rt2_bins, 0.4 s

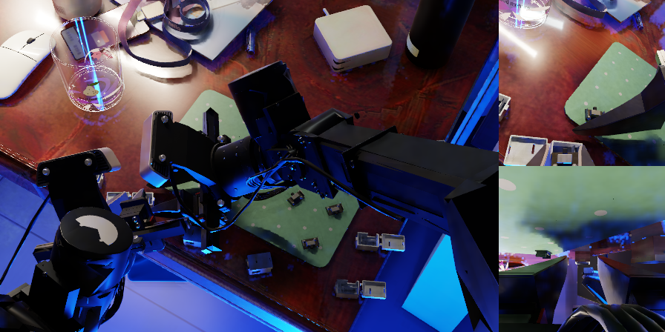R 375 89 13, -2 82 -57, -100 -3 -1, 30. L 361 114 32, 87 -15 -46, 4 -93 36, 17. Camera 0 1 704, 52 -2 -85, 1 -100 3

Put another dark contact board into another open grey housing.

0 128 128 128 128 128 128 235 131 127 128 128 128 128 221
